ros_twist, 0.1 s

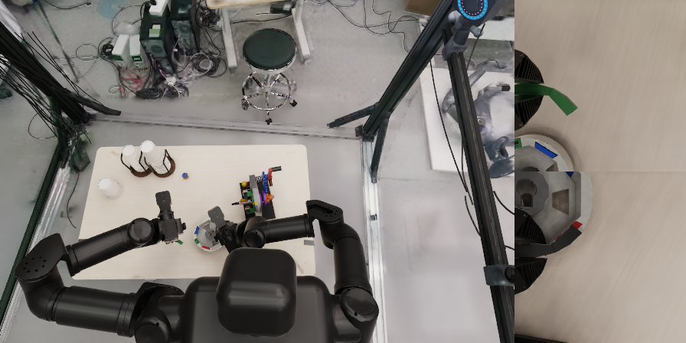R 320 146 18, 42 26 -87, 52 -86 0, 14. L 280 327 101, 10 18 -98, 26 -95 -15, 12. Camera 48 -5 1288, 38 0 -93, 0 -100 -1

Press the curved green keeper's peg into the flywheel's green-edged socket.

right_twist: {linear: {x: 0.000, y: 0.000, z: 0.000}, angular: {x: 0.00, y: 0.00, z: 0.00}}
right_gripper: {position: 0.000}
left_twist: {linear: {x: -0.039, y: -0.122, z: -0.009}, angular: {x: -0.20, y: 0.07, z: 0.30}}
left_gripper: {position: 0.000}
